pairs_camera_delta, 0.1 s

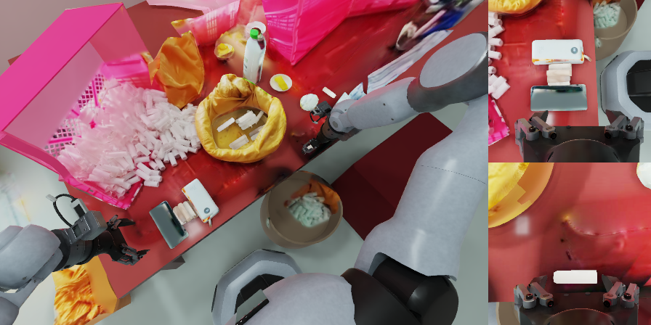R 275 -62 993, -10 25 96, 82 -53 23, 85. L -287 207 667, 25 20 95, 60 74 -31, 89. Camera 907, 0 -39 -92

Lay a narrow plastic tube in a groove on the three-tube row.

R: position x=+0 y=+0 z=+2 rotation rx=+0.2 ry=+0.3 rz=-0.2 grip=-33 | L: position x=+0 y=+0 z=+0 rotation rx=+0.1 ry=-0.1 rz=+0.0 grip=+1
